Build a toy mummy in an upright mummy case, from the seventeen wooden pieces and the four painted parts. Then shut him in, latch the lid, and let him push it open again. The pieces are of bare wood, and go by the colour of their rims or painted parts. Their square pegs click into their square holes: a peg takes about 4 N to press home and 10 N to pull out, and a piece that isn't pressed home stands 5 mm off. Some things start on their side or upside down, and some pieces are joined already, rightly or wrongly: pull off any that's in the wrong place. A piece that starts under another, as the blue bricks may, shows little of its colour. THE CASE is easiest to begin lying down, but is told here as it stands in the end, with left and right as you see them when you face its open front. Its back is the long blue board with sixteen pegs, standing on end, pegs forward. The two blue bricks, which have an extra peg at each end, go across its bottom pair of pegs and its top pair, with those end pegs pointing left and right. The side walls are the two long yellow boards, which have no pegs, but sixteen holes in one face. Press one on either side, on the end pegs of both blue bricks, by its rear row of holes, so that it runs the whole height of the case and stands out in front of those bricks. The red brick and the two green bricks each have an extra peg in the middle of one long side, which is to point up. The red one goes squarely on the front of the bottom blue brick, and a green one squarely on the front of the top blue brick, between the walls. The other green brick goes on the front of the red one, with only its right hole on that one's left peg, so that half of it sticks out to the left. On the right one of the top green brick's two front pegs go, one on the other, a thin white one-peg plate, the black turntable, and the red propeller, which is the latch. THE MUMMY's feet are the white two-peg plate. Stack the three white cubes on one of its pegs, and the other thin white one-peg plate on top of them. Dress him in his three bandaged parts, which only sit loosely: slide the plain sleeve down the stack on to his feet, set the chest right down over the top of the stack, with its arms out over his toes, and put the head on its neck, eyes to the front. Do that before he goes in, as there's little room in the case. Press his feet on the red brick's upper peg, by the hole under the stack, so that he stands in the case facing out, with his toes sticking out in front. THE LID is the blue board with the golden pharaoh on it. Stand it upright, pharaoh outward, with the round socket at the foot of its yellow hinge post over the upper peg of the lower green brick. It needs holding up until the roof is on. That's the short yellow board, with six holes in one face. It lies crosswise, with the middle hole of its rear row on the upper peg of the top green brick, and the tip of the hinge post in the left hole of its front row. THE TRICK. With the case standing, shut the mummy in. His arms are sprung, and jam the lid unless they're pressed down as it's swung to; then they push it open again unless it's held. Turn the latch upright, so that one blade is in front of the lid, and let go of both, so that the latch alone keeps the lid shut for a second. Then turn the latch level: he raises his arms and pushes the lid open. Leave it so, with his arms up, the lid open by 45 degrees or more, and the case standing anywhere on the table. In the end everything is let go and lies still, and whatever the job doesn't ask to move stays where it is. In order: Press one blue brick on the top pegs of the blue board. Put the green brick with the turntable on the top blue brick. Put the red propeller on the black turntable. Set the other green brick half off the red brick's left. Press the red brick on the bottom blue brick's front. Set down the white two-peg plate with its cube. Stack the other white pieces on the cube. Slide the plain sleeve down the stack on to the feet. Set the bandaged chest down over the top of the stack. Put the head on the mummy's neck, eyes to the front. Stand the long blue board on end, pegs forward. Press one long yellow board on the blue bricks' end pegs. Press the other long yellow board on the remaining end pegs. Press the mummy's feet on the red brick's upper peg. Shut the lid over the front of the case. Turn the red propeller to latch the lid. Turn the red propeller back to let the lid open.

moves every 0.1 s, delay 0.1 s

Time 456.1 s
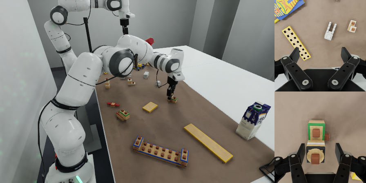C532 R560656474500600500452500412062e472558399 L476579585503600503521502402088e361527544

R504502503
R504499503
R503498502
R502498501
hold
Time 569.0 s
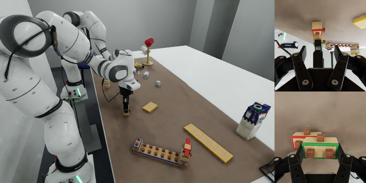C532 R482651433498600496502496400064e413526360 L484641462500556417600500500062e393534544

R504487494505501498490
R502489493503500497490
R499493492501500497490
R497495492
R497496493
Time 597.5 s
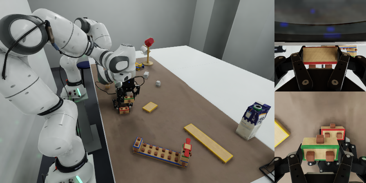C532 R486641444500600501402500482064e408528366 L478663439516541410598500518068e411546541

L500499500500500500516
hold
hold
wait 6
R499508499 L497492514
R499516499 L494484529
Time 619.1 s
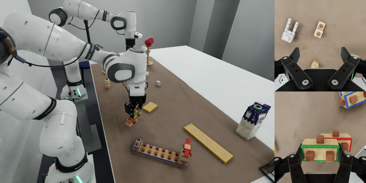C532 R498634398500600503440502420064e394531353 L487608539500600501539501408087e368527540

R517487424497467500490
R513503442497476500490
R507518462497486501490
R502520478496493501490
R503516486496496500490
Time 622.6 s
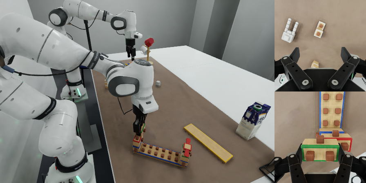C532 R503640378499600501467501406064e396531350 L487608539500600501539501408087e368527540

R498506502
R498506502
R498505501
R498505501
R498505501
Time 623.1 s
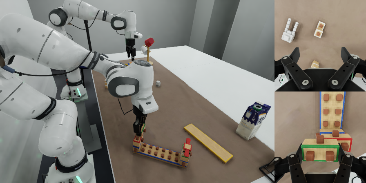C532 R503640378500600501467501406064e396531349 L487608539500600501539501408087e368527540

R497500501
R497495502
R497495502
R497495502
R497495502
R497495502
R497495502
R497496501
R496496501
R496498501
R497500501
R498501501
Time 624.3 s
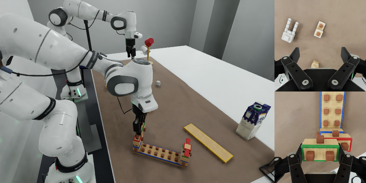C532 R503639378501600501467501406064e394531349 L487608539500600501539501408087e368527540

R498502501
hold
hold
hold
hold
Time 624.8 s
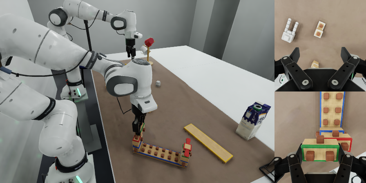C532 R502639378501600501467501406064e394532349 L487608539500600501539501408087e368527540

hold
R501503500
R502506500
R502509500
R503508501
R504507501
R505505501
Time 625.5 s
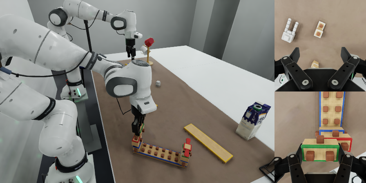C532 R502640378500600501467501406064e394532349 L487608539500600501539501408087e368527540

R505505501
R505505501
R505505501
R504505501
R503505501
R503505501
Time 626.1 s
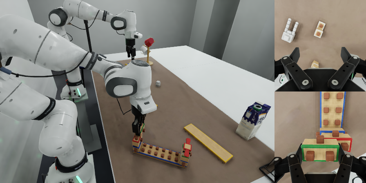C532 R502640379501600502467502406064e394532349 L487608539500600501539501408087e368527540

R502505501
R502501500
R502497500
R501497500
R501497500
R501497500
R501497500
R501497500
R501497500
R501497500
R501497500
R501498500
R501498500
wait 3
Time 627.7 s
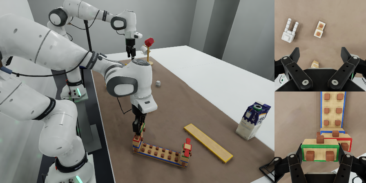C532 R503640379501600502467502406064e394531349 L487608539500600501539501408087e368527540

R500503499
R499506499
R499509499
R499508499
R500507499
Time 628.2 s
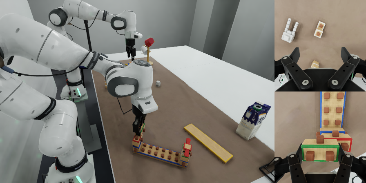C532 R502640379500600501467501406064e395531349 L487608539500600501539501408087e368527540

R499507499
R500507499
R500507499
R499507499
R499507499
R498507499
R497506499
R498504499
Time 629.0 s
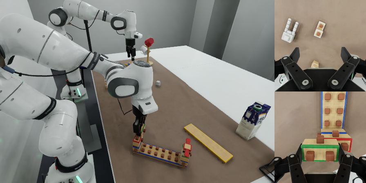C532 R503642379500600502467501406064e396531349 L487608539500600501539501408087e368527540

hold
hold
R497507499
R495514499500500501490
R493519499499500502490
R490523498499500503490
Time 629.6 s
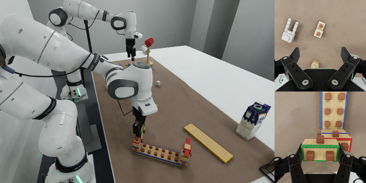C532 R503643379501600502467502406064e396531349 L487608539500600501539501408087e368527540

R489527498499500504490
R487530498499500504490
R486530497501498504490
R486529496503496503490
R486529497502496506490
R488528497500497508490
R490527497496501507490
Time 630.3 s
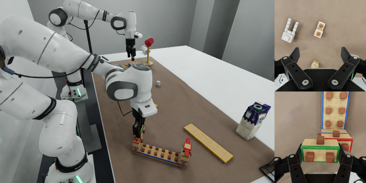C532 R502644379500600504468504405064e396531349 L487608539500600501539501408087e368527540

R490527497493505505490
R490526497494505503490
R489526496496504501490
R490523496497501502490
R491520496498499504490
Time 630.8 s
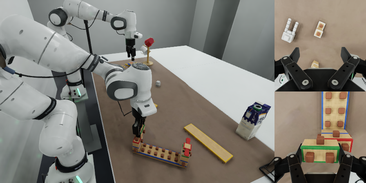C532 R503644379501600502466503406064e396531349 L487608539500600501539501408087e368527540

R495510497499499503490
R499500498499499501490
R500498498
R501496498
R501496498
R501496498
R501496498
R501496498
R501496498
R501496498
R501496498
R501496498
R501496498499499500523 L500500500500500500475
R501496498499499500523 L500500500500500500475
R501496498499499500523 L500500500500500500476
R501496498499499500517 L500500500500500500493
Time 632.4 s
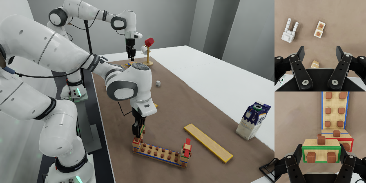C532 R502644379501600502466503406077e396531349 L487608539500600501539501408066e368527540

R501496499
R501496499
R501496498
R501496499
R501496499
R502496499
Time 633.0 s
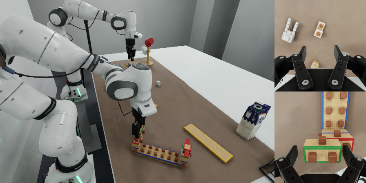C532 R502644379501600502466502406087e396531349 L487608539500600501539501408062e368527540

R501497498
hold
R501483499 L499508500500493500500
R502467500 L498516500500486500500
R527458501501494500500 L497529500500476500500
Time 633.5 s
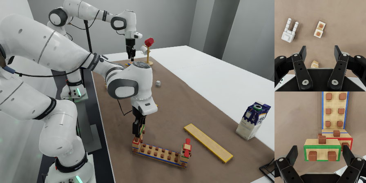C532 R503641379500600501467501406087e397530349 L487608539500600501541501409062e368528540

R552457501501488499500 L496540500501469500500
R574464500501483500500 L494547499501464500500
R588475500500481502500 L493549500501462500500
R596484502499480504500 L492549502501462500500
R601489504498480505500 L492548504501461500500
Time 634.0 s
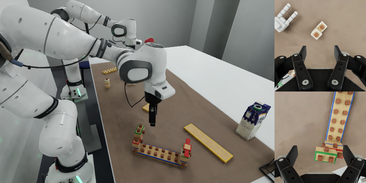C532 R521623379505600503485503401087e405528350 L487621537499600500573501431062e370528541

R602490506498480505500 L492547505502461499500
R602489507498479505500 L493547505502461499500
R601486507498479504500 L493547505502461500500
R600485508498479503500 L492546504501461500500
R600484509498479503500 L494539504501467500500
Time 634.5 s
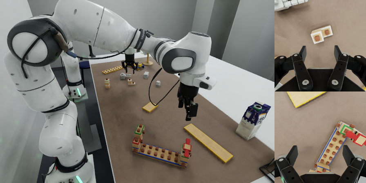C532 R559614378502600501515501401087e441528358 L484640537499600500598501479062e374528543

R600484509499479503500 L495532504501474499500
R586490509500482503500 L496520504501483499500
R573495509500486502500 L496511505501490499500
R549503510501491502500 L497505505501494499500
R530506511502495502500 L497503505501496499500
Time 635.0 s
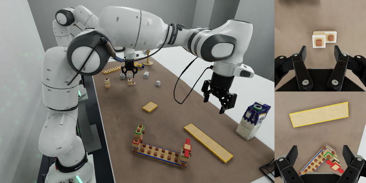C532 R584606378500600498535498406087e464536362 L484647537498600499600502498062e378529545

R516507511503498502500 L497503505501496499500
R509507510503499501500 L496503504501497499500
R506507510503500501500 L496503504
R505509510503500501500 L496501503
R504509509503500501500 L497499502
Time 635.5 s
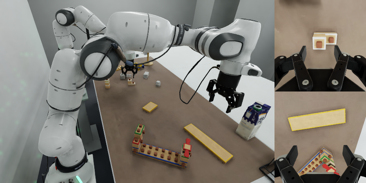C532 R589606378500600498538499407087e471540364 L484648538499600499600501501062e378529545

R504508507 L498498501
R503505504 L499497501
R502501502 L499497501
L498497501
R500498500 L498498501
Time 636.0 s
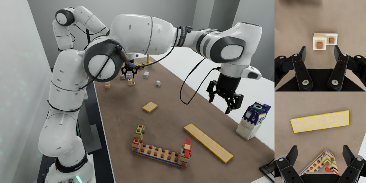C532 R590609380499600500538501407087e473542364 L484648538499600500600501501062e377529544

L498499501
hold
hold
hold
hold
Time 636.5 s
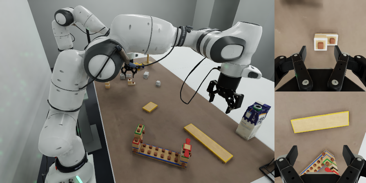C532 R590608380499600500538501407087e473542364 L483648538500600501600500501062e376529544

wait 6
L501507499
L501513499
L501517499
L503519499
L504519498
L505518497
L506518497
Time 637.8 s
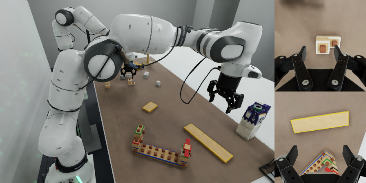C532 R590608380499600500538501407087e473542364 L482652539500600501600500501062e377529545

L506517497
L506517497
L506514496
L506511497
L505508497
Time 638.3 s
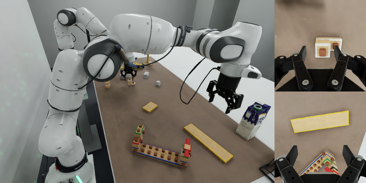C532 R590608380499600500538501407087e472541364 L482655539500600501600500501062e380529546

L505506497
L505506497
L505506497
L505506497
L504504497
L504502498
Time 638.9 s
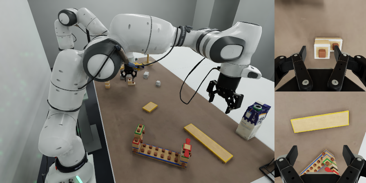C532 R590608380499600500538501407087e472541364 L482657539500600501600500501062e381530547

L504499498
L503498499
L502497499
L500498500
hold
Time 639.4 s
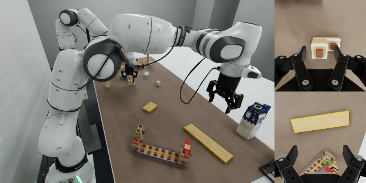C532 R590608380499600500538501407087e472541364 L484657538500600500600500501062e382530548

L498500500
L498500501
L498500501
L498500501
L498500501
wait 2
L499499501501500501460
L500499501501500501460
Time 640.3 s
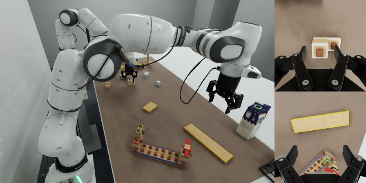C532 R590608380499600500538501407087e472541364 L483657538499600500600501501061e382530548

L500499500500500500460
L501499499500500500460
L500500499500500500468
L500500499500500500468
L500500500500500500468
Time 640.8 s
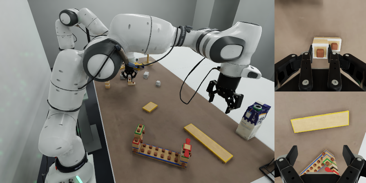C532 R590608380499600500538501407087e472541364 L483657538499600501600501501032e382530548

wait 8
L500485498500502500490
L501469496500504500490
L501468485500515500490
L500471475499525499490
L498480466499533499490
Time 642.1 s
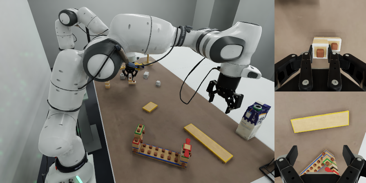C532 R590608380499600500538501407087e472541364 L485652537498600502600502494032e382530547

L496488461498536500490
L496493460498537500490
L498494461498537500490
L499496462498538500490
L501497463498538501490
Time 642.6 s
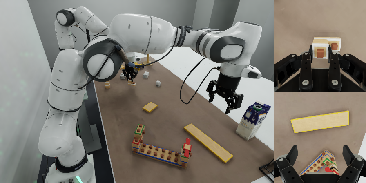C532 R590608380499600500538501407087e472541364 L485648522500600503585501448032e381530544

L502499462498539501490
L504500462499539501490
L505502462499539501490
L506502462499539501490
L506502462499539501490
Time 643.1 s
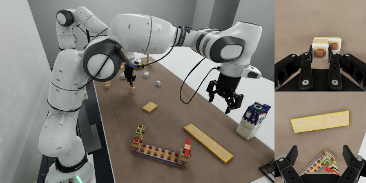C532 R590608380499600500538501407087e472541364 L486647510501600503556502417032e383530543

L506501463499539501490
L505501462499540501490
L505501462499540501490
L505500461499540501490
L505500461498539502490
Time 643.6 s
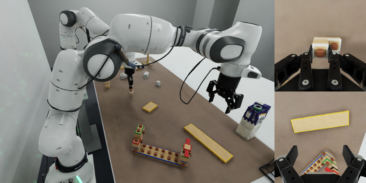C532 R590608380499600500538501407087e472541364 L487648496502600503511503401032e389532544

L506500461498539502490
L506500461498539502490
L506500460498540501490
L506500459498540501490
L506500459499540501490
